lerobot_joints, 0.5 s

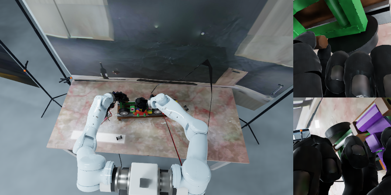R joints -23 -73 8 -59 -118 -21 -39, 558 57 154, 50 6 -86, 8 -100 -3, 11, tips -22 -130 201, -1 -151 183, -6 -127 125, 12 -123 117, 18 -112 91. L joints 54 -60 -66 -70 38 -9 -42, 582 183 157, -12 -70 -70, 96 10 -26, 13, tips -1 134 207, 11 145 193, 4 121 123, 13 120 110, 29 119 94. Camera -91 -23 1274, 54 3 -84, 5 -100 0
{"right_j1.pos": -23.2, "right_j2.pos": -72.6, "right_j3.pos": 7.7, "right_j4.pos": -58.8, "right_j5.pos": -118.2, "right_j6.pos": -20.8, "right_j7.pos": -39.0, "right_grip.pos": 11, "right_thumb_x.pos": -22.3, "right_thumb_y.pos": -129.8, "right_thumb_z.pos": 200.8, "right_index_x.pos": -0.7, "right_index_y.pos": -150.8, "right_index_z.pos": 183.4, "right_middle_x.pos": -6.5, "right_middle_y.pos": -127.0, "right_middle_z.pos": 124.6, "right_ring_x.pos": 12.3, "right_ring_y.pos": -123.0, "right_ring_z.pos": 116.7, "right_little_x.pos": 18.3, "right_little_y.pos": -112.1, "right_little_z.pos": 91.2, "left_j1.pos": 53.8, "left_j2.pos": -60.5, "left_j3.pos": -66.3, "left_j4.pos": -69.9, "left_j5.pos": 38.5, "left_j6.pos": -9.4, "left_j7.pos": -42.3, "left_grip.pos": 14, "left_thumb_x.pos": -1.1, "left_thumb_y.pos": 134.0, "left_thumb_z.pos": 206.7, "left_index_x.pos": 11.1, "left_index_y.pos": 145.0, "left_index_z.pos": 192.5, "left_middle_x.pos": 4.2, "left_middle_y.pos": 120.8, "left_middle_z.pos": 123.3, "left_ring_x.pos": 12.6, "left_ring_y.pos": 119.8, "left_ring_z.pos": 110.0, "left_little_x.pos": 28.6, "left_little_y.pos": 118.6, "left_little_z.pos": 94.4}

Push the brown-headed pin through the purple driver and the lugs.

{"right_j1.pos": -23.2, "right_j2.pos": -72.5, "right_j3.pos": 7.7, "right_j4.pos": -59.0, "right_j5.pos": -118.3, "right_j6.pos": -20.8, "right_j7.pos": -38.8, "right_grip.pos": 0, "right_thumb_x.pos": -22.4, "right_thumb_y.pos": -129.9, "right_thumb_z.pos": 200.7, "right_index_x.pos": -0.8, "right_index_y.pos": -151.1, "right_index_z.pos": 183.6, "right_middle_x.pos": -6.6, "right_middle_y.pos": -127.1, "right_middle_z.pos": 124.5, "right_ring_x.pos": 12.3, "right_ring_y.pos": -123.0, "right_ring_z.pos": 116.7, "right_little_x.pos": 18.3, "right_little_y.pos": -112.1, "right_little_z.pos": 91.2, "left_j1.pos": 53.5, "left_j2.pos": -61.5, "left_j3.pos": -65.7, "left_j4.pos": -69.8, "left_j5.pos": 39.1, "left_j6.pos": -8.6, "left_j7.pos": -42.2, "left_grip.pos": 0, "left_thumb_x.pos": -1.4, "left_thumb_y.pos": 134.1, "left_thumb_z.pos": 206.7, "left_index_x.pos": 10.9, "left_index_y.pos": 145.6, "left_index_z.pos": 193.0, "left_middle_x.pos": 4.2, "left_middle_y.pos": 120.8, "left_middle_z.pos": 123.3, "left_ring_x.pos": 12.6, "left_ring_y.pos": 119.8, "left_ring_z.pos": 109.9, "left_little_x.pos": 28.4, "left_little_y.pos": 118.7, "left_little_z.pos": 94.2}
